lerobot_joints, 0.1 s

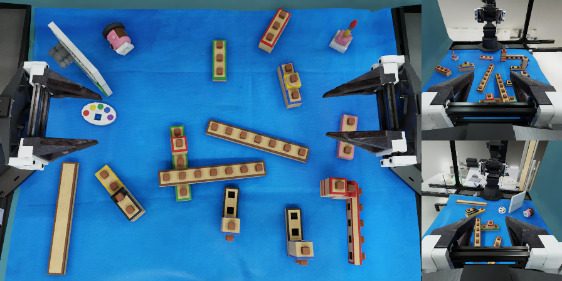R joints 2 -52 66 2 -10 -7, -6 -171 274, -2 100 -9, 100 3 7, 53. L joints -1 -54 70 0 -12 -1, -8 189 258, -2 -100 -5, -100 2 0, 63. Camera -163 15 770, 23 -1 -97, 0 -100 1
{"right_j1.pos": 1.8, "right_j2.pos": -51.6, "right_j3.pos": 66.2, "right_j4.pos": 2.3, "right_j5.pos": -10.2, "right_j6.pos": -6.7, "right_grip.pos": 83, "left_j1.pos": -1.3, "left_j2.pos": -54.4, "left_j3.pos": 70.5, "left_j4.pos": 0.1, "left_j5.pos": -12.4, "left_j6.pos": -0.7, "left_grip.pos": 100}

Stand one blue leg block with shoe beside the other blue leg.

{"right_j1.pos": 4.2, "right_j2.pos": -46.1, "right_j3.pos": 60.4, "right_j4.pos": 1.0, "right_j5.pos": -2.4, "right_j6.pos": -10.6, "right_grip.pos": 81, "left_j1.pos": -1.3, "left_j2.pos": -54.4, "left_j3.pos": 70.5, "left_j4.pos": 0.1, "left_j5.pos": -12.4, "left_j6.pos": -0.7, "left_grip.pos": 100}
